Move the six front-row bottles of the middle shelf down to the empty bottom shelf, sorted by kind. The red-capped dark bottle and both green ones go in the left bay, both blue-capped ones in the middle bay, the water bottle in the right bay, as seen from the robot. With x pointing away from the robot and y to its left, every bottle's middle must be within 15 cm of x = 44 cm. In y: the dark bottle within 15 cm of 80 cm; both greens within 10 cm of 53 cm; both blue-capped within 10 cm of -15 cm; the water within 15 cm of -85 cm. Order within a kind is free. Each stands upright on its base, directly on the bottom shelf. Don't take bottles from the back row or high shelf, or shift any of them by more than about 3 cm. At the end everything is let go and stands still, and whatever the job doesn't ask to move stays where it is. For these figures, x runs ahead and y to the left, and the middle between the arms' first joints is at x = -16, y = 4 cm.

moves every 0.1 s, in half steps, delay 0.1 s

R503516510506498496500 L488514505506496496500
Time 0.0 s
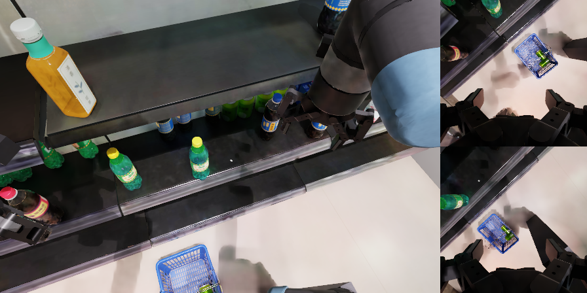C558 R541599315498600501592502462085 L422597275499600503593502463085

R505532520512496491500 L479530509510494493500
R508554534519492489500 L463552514517488491500
R508564540525490488500 L455562517521488491500
R511580547529488488500 L445576521525484490500
R511584549533488488500 L441580521527482490500
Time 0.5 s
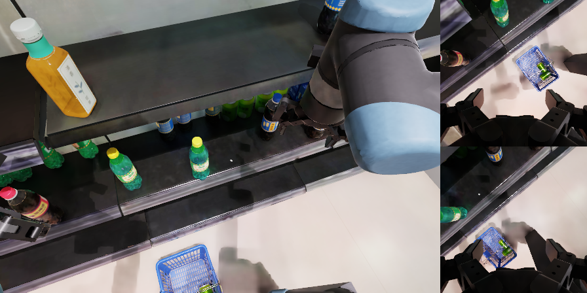C558 R543609323506598517595500467085 L414607279505598517596500471085

R511592555535488488500 L435588524530480492500
R511594557537488488500 L431592522534480492500
R512598559535488490500 L429596522534480494500
R512598559535486490500 L429596520534480494500
R510598560534486492500 L427596520534480496500
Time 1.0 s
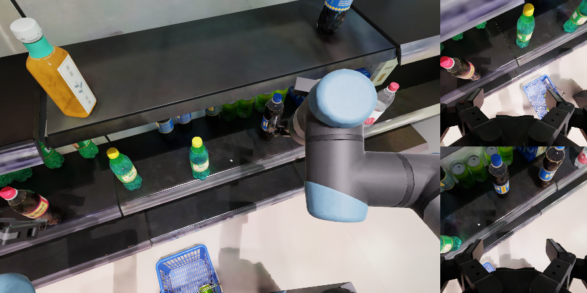C558 R545629337511588546597500477085 L399626285505590543599501487085

R510596562534486492500 L427596518534480496500
R510594562532488494500 L427596516534480496500
R510592564532490494500 L429594514532480498500
R508588566530490494500 L433590512532480498500
R506584570528490496500 L434588510530480500500
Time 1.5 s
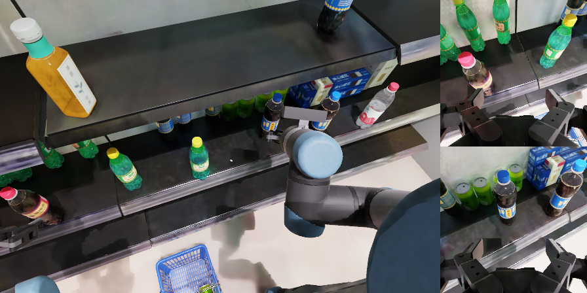C558 R547648352510572569599500486085 L383646290498575566600501502085

R504578574526490496500 L438584508530482500500
R503572578526492496500 L442580505530482502500
R501562578524494497500 L448572505528484502500
R500558574522494499500 L452568505526484502500
R500548562518494499500 L460556504522488501500
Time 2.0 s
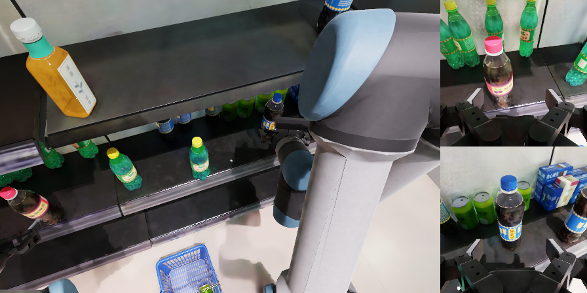C558 R548663370507556583600500492085 L370662292486557581599501516085

R499542552514496499500 L466548502518490501500
R500524528508498500500 L482526499510494501500
R501512510 L494514498
R500504496 L502504498
R500504496 L502504498
